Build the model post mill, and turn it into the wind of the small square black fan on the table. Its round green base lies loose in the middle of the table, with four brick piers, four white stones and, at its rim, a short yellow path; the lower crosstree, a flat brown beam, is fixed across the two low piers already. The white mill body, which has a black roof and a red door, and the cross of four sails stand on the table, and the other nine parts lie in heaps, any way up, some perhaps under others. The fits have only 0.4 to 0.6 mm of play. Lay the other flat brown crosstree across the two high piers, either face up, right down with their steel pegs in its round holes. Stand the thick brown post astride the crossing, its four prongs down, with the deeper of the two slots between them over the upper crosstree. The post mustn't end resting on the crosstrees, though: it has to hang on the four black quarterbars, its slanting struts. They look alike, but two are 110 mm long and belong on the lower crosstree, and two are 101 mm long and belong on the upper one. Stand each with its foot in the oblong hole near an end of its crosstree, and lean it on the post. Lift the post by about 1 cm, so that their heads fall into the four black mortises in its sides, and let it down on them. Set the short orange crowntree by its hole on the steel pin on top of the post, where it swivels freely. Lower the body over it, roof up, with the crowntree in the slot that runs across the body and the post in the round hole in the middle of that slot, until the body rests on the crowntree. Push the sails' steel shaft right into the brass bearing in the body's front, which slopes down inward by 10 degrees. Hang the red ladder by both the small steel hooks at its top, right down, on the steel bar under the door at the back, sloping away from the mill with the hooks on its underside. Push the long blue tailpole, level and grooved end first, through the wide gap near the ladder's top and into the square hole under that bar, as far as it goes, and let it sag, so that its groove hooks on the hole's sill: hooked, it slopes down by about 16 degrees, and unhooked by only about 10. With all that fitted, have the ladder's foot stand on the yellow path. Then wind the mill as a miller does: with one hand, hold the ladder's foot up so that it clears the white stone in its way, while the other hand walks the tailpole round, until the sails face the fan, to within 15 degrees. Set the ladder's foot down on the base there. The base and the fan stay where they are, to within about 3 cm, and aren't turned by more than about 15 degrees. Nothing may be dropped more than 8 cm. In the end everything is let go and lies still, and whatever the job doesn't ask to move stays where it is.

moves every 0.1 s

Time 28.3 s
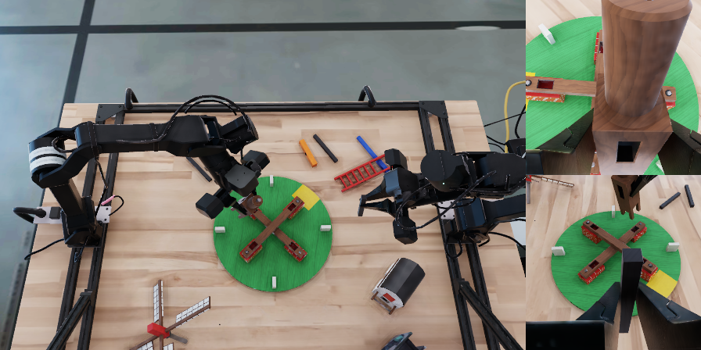C565 R553698326420560501502500600010 L495718331545578456435496424034

L541484482482505476490
L540486482482505477490
L523501490489503486490
L508514496496502495490
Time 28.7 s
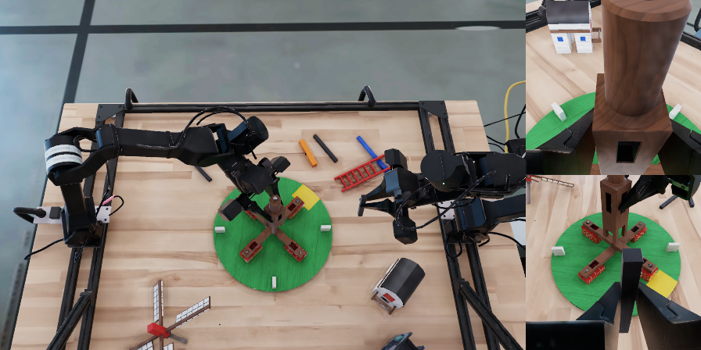C565 R553698326420560501502500600010 L511714325562549439430499428034

L500512500
L500505500
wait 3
L501499501
L501499501501499499490
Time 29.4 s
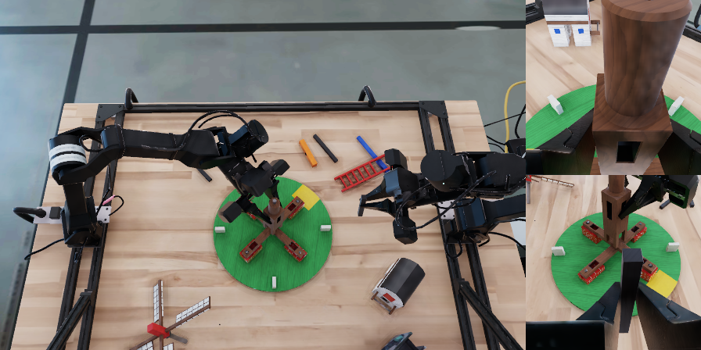C565 R553698326420560501502500600010 L510718325561550439430498429034

L501501501
L500504501
L500503500
L500503500
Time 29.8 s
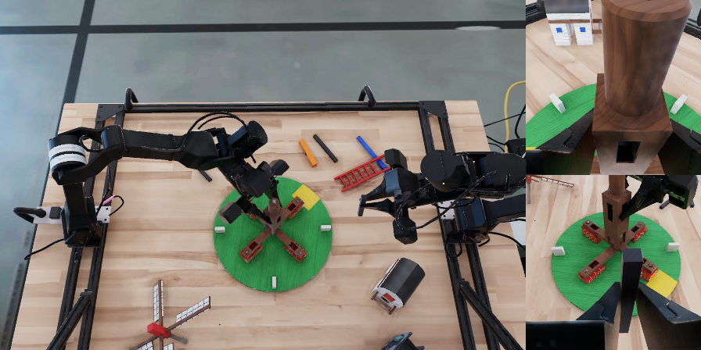C565 R553698326420560501502500600010 L510719325562550440430500428034

L500502500
L499502500
L500502500
L501503500
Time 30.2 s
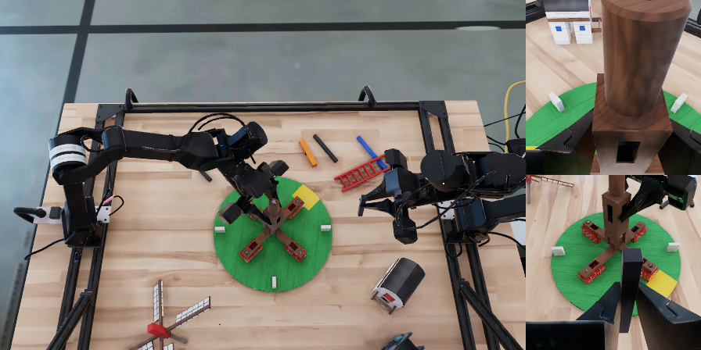C565 R553698326420560501502500600010 L510719325562550440430500428034

L501502500
L500501500
L500502500
L500503500
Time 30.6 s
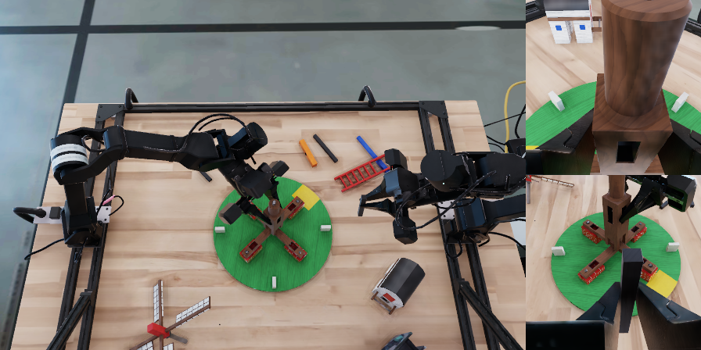C565 R553698326420560501502500600010 L510720325562550440430500428034

L500503500
L500504500
L500503500
L500502500
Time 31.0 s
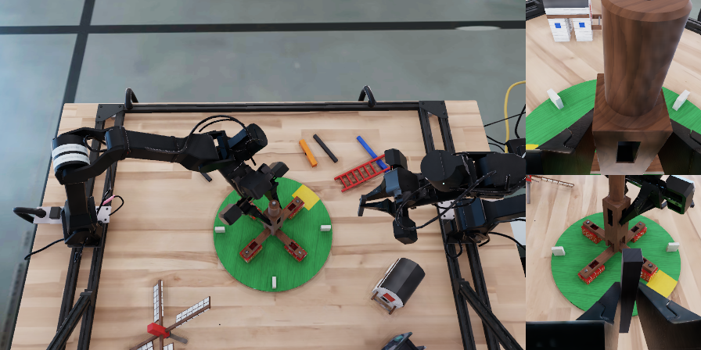C565 R553698326420560501502500600010 L510721325562550440430500428034

L501502500
L501502500
L500502500
L500502500
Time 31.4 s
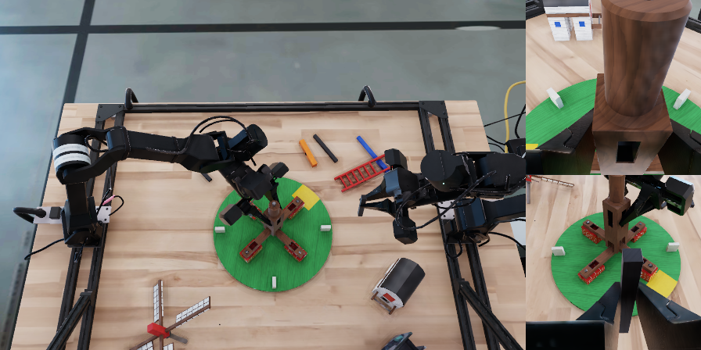C565 R553698326420560501502500600010 L510722325562550440430500428034

L500502500
L500502500
hold
hold
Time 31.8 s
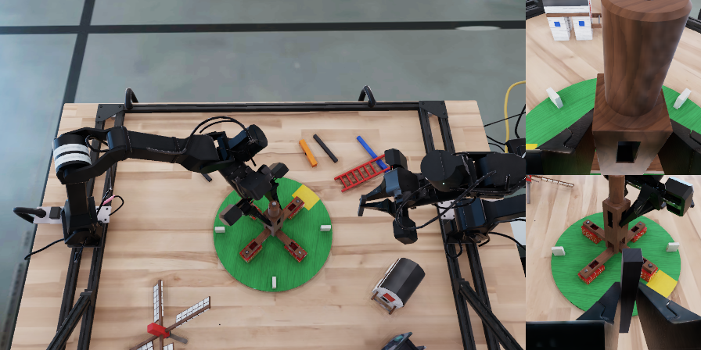C565 R553698326420560501502500600010 L510722325562550439430500428034

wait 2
L500506500
L500510500
L501514500
L501512500
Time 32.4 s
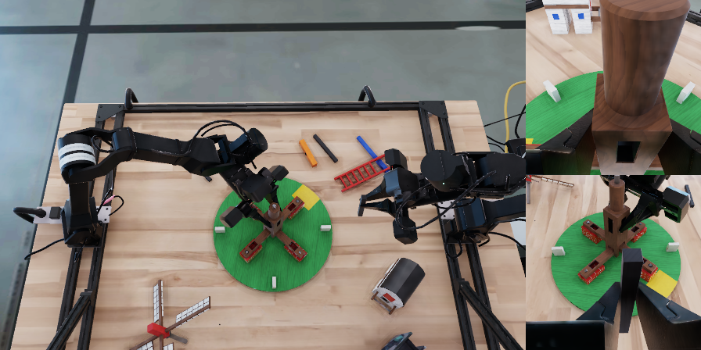C565 R553698326420560501502500600010 L510727325562550440431499428034

L500508500
L500505500
L501502500
hold
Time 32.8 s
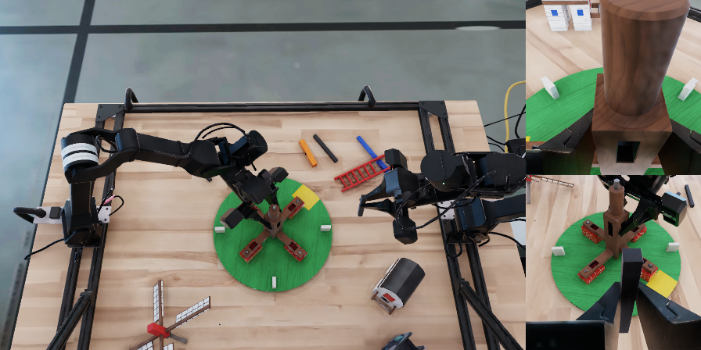C565 R553698326420560501502500600010 L510728325562550440430500428034

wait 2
R489506498499506498491 L500500500500501500515
R479511495498512496491 L500500500500501500515
R467517494496519494491 L500500500500500500514
R460519493496523493491
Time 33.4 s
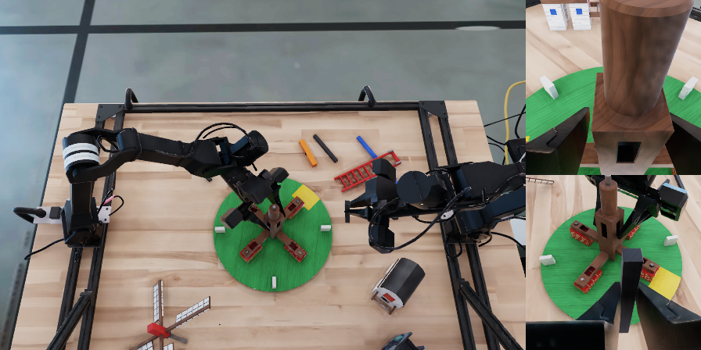C565 R544703324425565514520502598010 L510728325562550439430499429047

R457521492496524492491
R458521493496524492491
R459521493496524493491 L491493509
R460521492496524493491 L482485517
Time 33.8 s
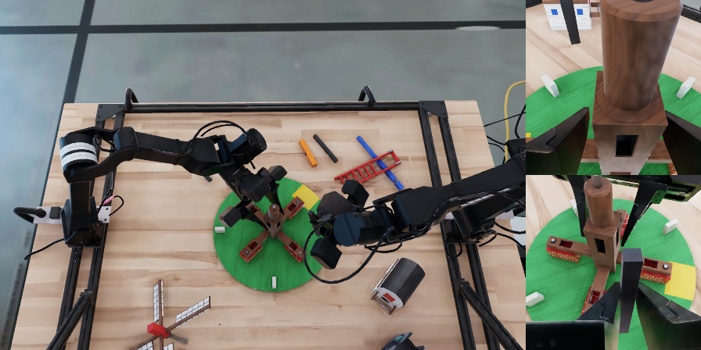C565 R527712320441574533551502586010 L508727327562550439430499428048

R461523493496523493491 L466488527502501500500
R463525494496522493491 L454495531504502500500
R478524497498513496491 L446510529507503500500
R491521501499504499491 L445521525508504500500
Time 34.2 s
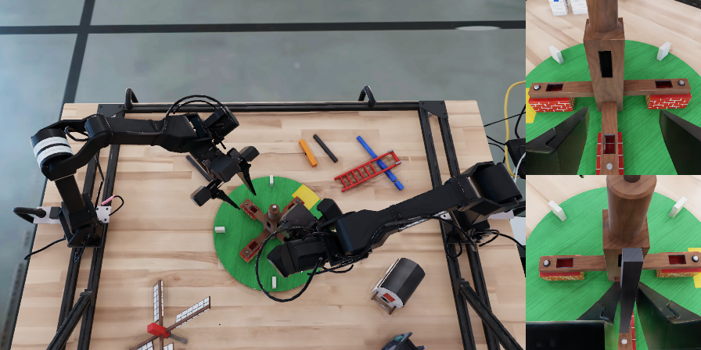C565 R515722318456579543570501571010 L490726338560554441428504431048

R499513501 L445525523509504501492
R500505501 L445524525508504501492
L445522527508504501489
L445521529507504502494
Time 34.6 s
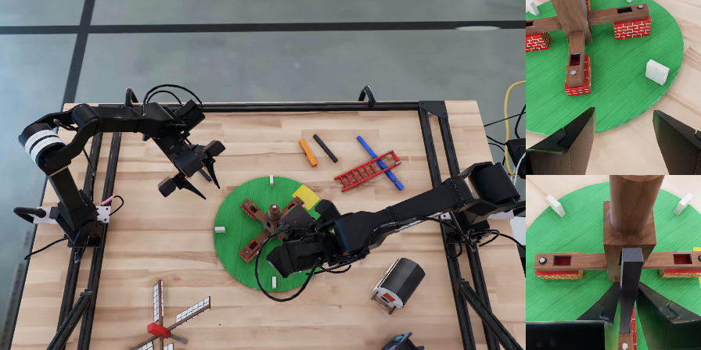C565 R515724319456579543570501572010 L468735348556560443424510436037

L447518533506503503494
L448516535505503503500
L456511543504501504500
L462507550502499506500
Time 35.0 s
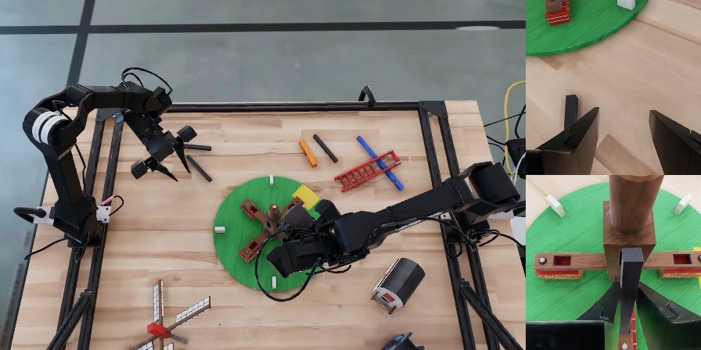C565 R515724319456579543570501572010 L449741364552566446422511439033

L484498557499494509500
L502491559498491511500
L512495537498493508500
L512504512499496504500
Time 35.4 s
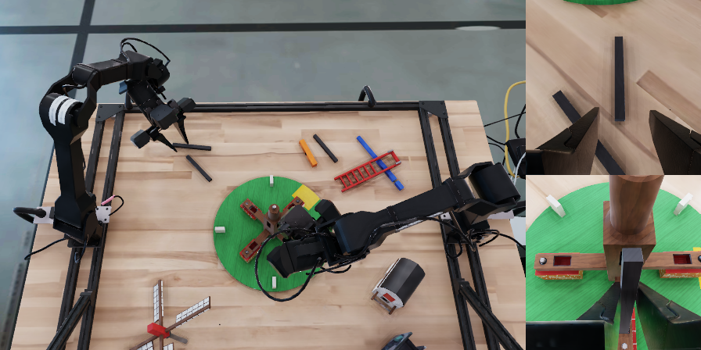C565 R515724319456579543570501572010 L448739382548571449427501432033

L507505500
L503501500
hold
hold
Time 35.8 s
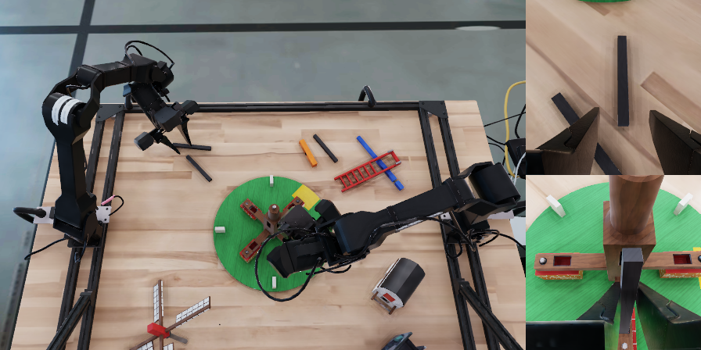C565 R515724319456579543570501572010 L450741381548571449427500431033

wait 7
R500501500 L506509494
R499501502501501499491 L512517487
R500502501 L513518486
R500503501 L510515489499500500500
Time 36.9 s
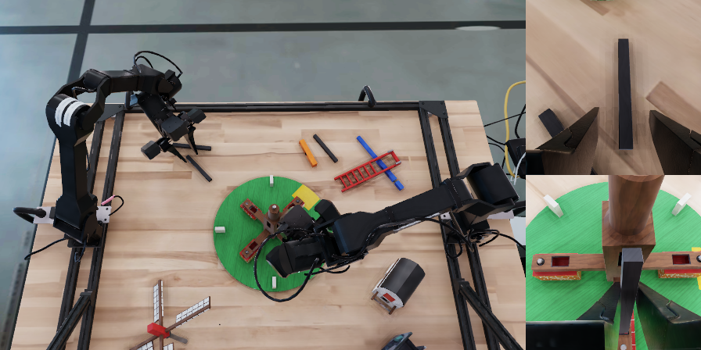C565 R515724319457579543570500571010 L454746377548571449427500432033

R500503500499500499491 L506510493
R500503500 L504507496
R500502501 L501503498499499500467
R500503501 L500502499499499500467
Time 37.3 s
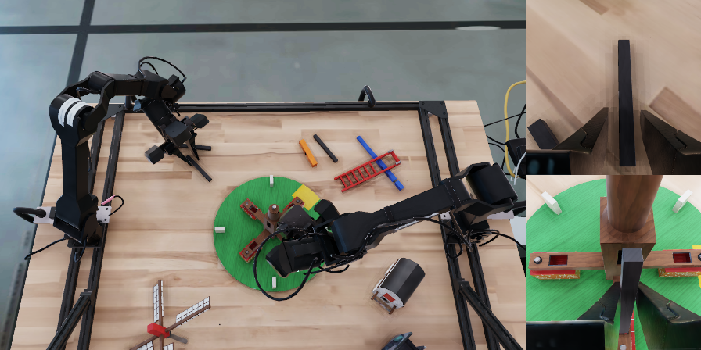C565 R515725319457580543571500571010 L455748375548571448427500432015

R499503500 L500501500500500500480
R499503499 L500501500500500501492
R499503499499500499491 L499501500500500501492
R499502501 L499500501500500500492
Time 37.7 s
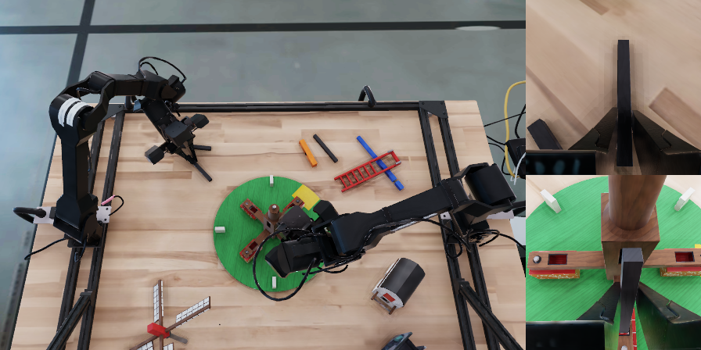C565 R515726319457580543570500571010 L455748375548571448427500431009

R499503501498499498491 L500496501
R499504501498499498491 L500493500
R499505501498500497491 L500483500
R499505501498500497491 L500474500
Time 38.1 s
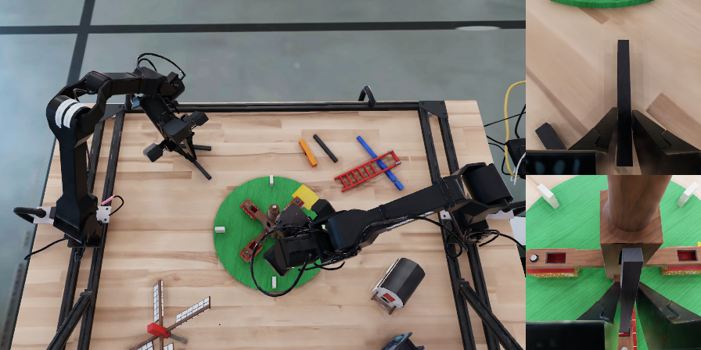C565 R514727320460582540570500571010 L455744376548571448427500432009

R499503501 L500481501
R500502500 L500494500
hold
hold
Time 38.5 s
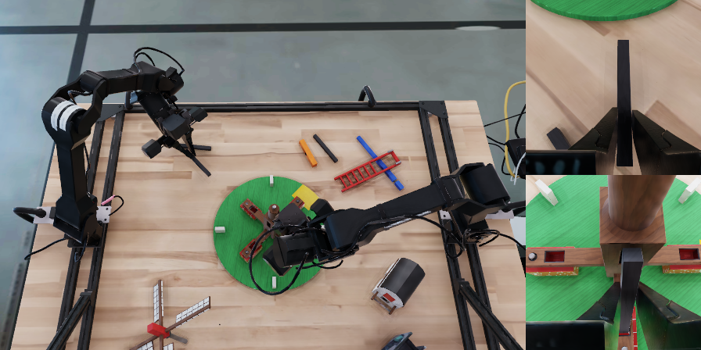C565 R514728320461583539570500571010 L455740376548571449427500432009

hold
hold
R500500500500500500515
R500500500500500500515
R500500500500500500513
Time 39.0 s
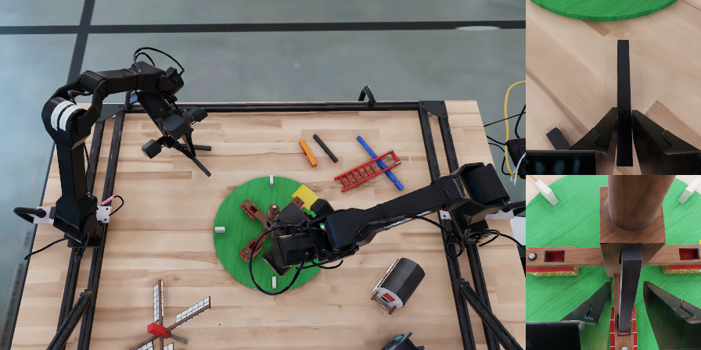C565 R514728320461583539570500571021 L455740376548571448427500432009

hold
hold
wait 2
R506488495
R512476489
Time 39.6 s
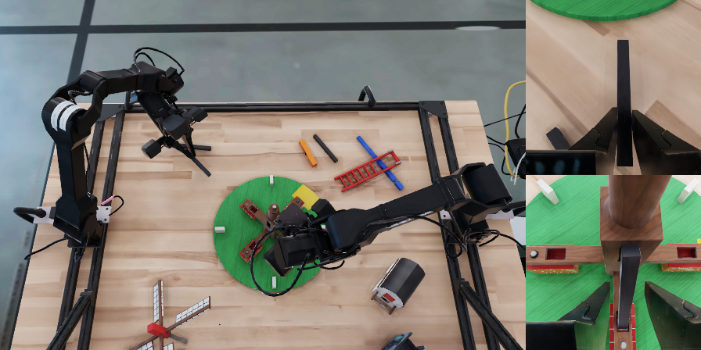C565 R516725318461583539570499571023 L455740376548571448427500432009

R527475506496502498500
R540481527492504495500
R545492545490504491500
R544497548490504491500
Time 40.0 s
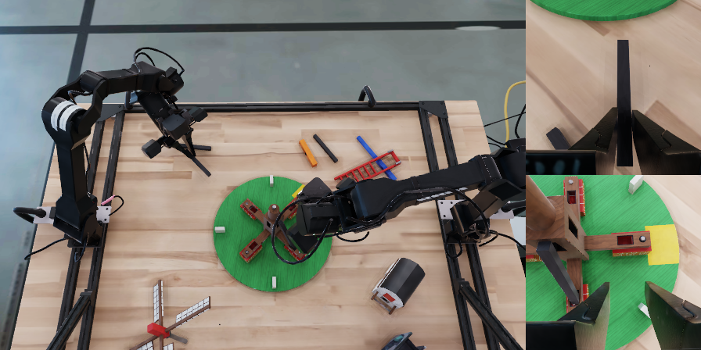C565 R531718330470590532574501568023 L455740376548571448427500432009

R539502552489504491506
R535506555489504491506
R528511557489504491506
R524515558489504490500
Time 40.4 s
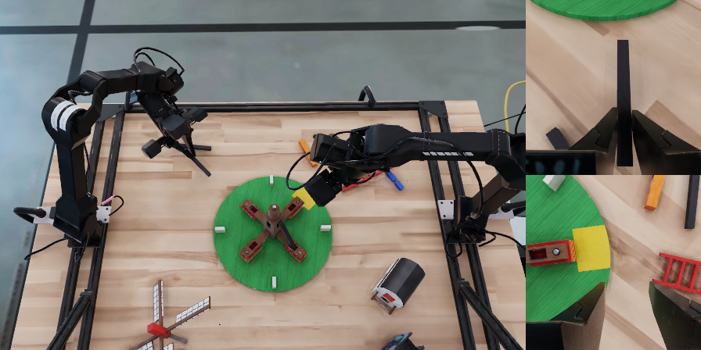C565 R543721352483597519578502562030 L455740376548571448427500432009

R516519559489504491500
R511522559489504491500
R505526559489504491500
R501528559490504492500
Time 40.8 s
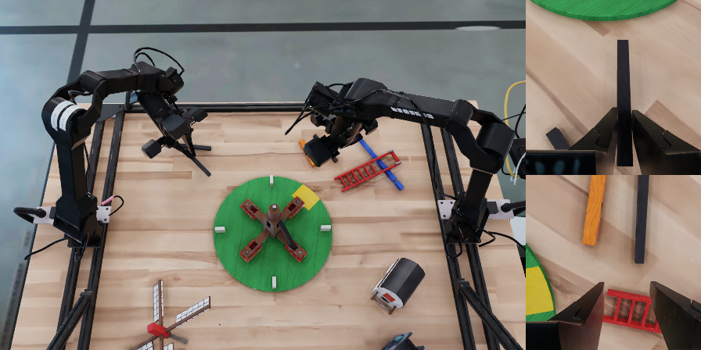C565 R547729373495600506582501558031 L455740376548571448427500432009

R499526537494502495500
R499522516498501498500
R499512502
R500504501
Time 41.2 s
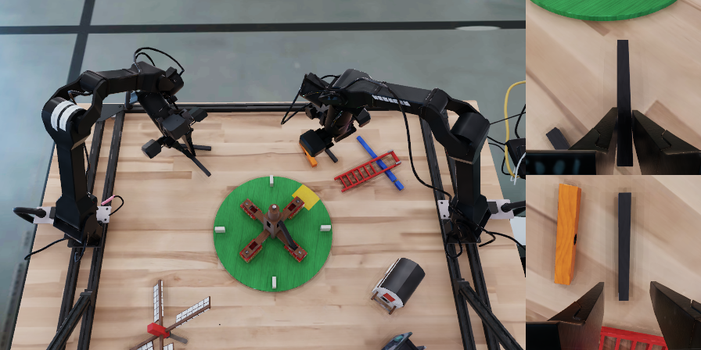C565 R547738383500600500583500556031 L455740376548571448427500432009

hold
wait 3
R499512500 L503492496503503500492
R499525499499499500500 L506485491505506500492
R500528500 L516483478512513500492
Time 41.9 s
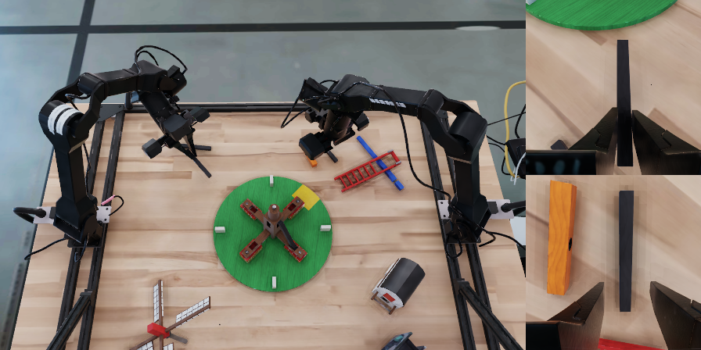C565 R547743383500600500583500556031 L456738374546573449425502434009

R500522500 L523485469519519500492
R500514500 L526487463522522500492
R500509500 L525487464521522499492
R500503500500500500469 L525487464521522499492
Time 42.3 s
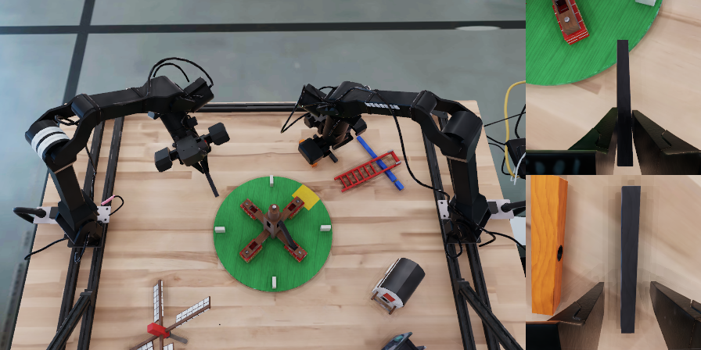C565 R547749383500600499583500556025 L467731359531586461408518466009

R500501500500500500469 L526487465521522500492
R501501500500500500481 L526486466522522500492
R500500500500500500491 L527486466522522499492
R500500500500500500491 L527486465521522499492
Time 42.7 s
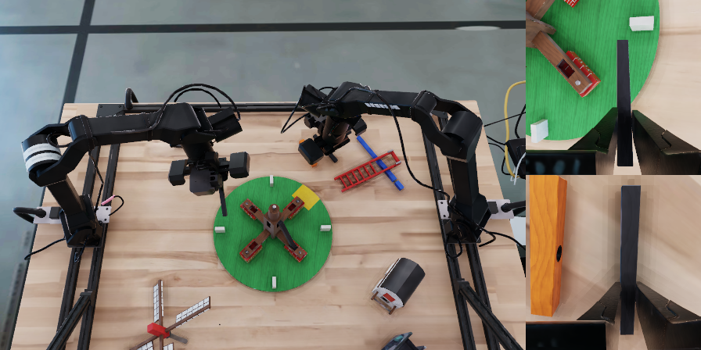C565 R547749383500600499583500556009 L478726346522596480403523503009

R500501500500500500491 L527486466521522499492
R501497500 L527486465522522499492
R501493499 L526486465522522500492
R500482500 L526486466522522500492
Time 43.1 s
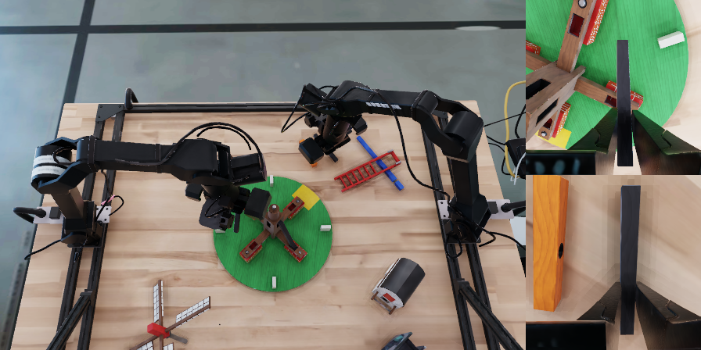C565 R547747383500600500583500556009 L489721332519598503410517539009

R500473500 L526486466521522500492
R500481500 L527488467521522499492
R500494500 L527491467521522499492
L517504482513513500492
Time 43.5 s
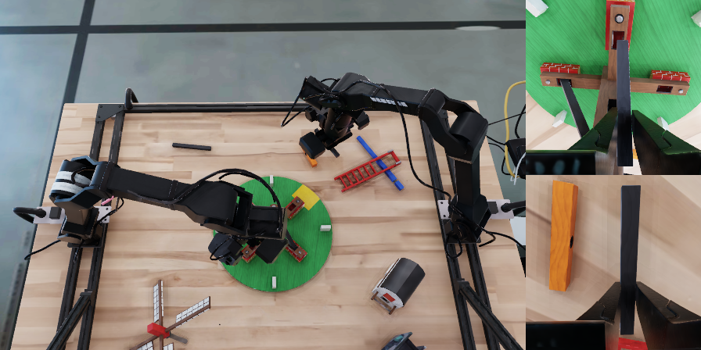C565 R547741383500600499583500556009 L498717320523595521425504566009

L507515496504504500492
L502513503
L501504500
hold
